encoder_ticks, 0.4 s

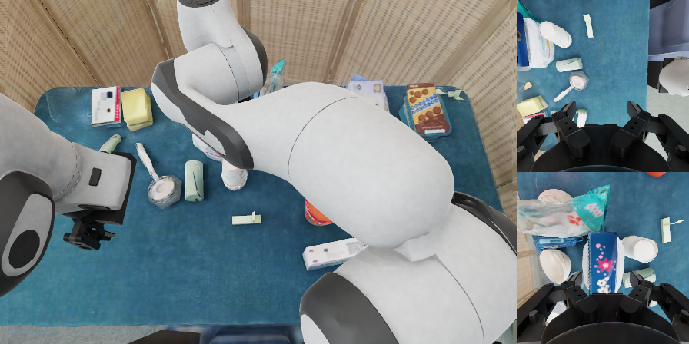R joints 21 36 12 -82 -8 116 83, 615 110 182, -2 -1 -100, -100 7 2, 80. L joints 1 -42 0 -153 1 113 45, 337 255 314, 4 1 -100, -100 0 -4, 85. Camera 220 1 830, 37 2 -93, 7 -100 1
2287,2460,2189,1112,1961,3372,2994,80,2054,1574,2048,310,2055,3335,2565,85

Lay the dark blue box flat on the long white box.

2291,2491,2184,1112,1955,3412,3003,80,2054,1574,2048,310,2055,3335,2565,85
